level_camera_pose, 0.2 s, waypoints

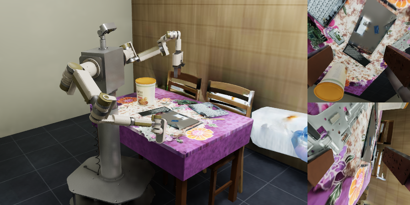R 75 809 1668, 22 42 88, 9 -91 41, 84. L 182 518 2050, 1 100 0, -35 0 -94, 84. Camera 863, 0 34 94, 100 0 0
R519702667522542588509409541084 L545630763501600500465500406084

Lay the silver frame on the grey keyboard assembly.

R516702666521542588510409541084
